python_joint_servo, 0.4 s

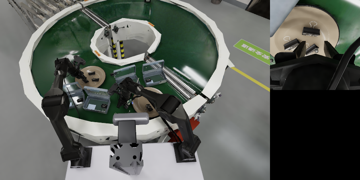R joints 49 123 -100 1 65 -9, 309 39 47, 8 12 -99, -83 56 0, 38. L joints 7 121 -108 -5 60 43, 513 349 95, 38 -3 -92, 52 83 19, 38. Camera -128 -18 877, 54 -2 -84, -6 -100 -2
right.servo_j([0.852, 2.141, -1.750, 0.021, 1.138, -0.159])
right.gripper.move(0.038)
left.servo_j([0.115, 2.112, -1.887, -0.085, 1.054, 0.746])
left.gripper.move(0.038)

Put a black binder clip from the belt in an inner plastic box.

right.servo_j([0.854, 2.153, -1.761, 0.013, 1.131, -0.155])
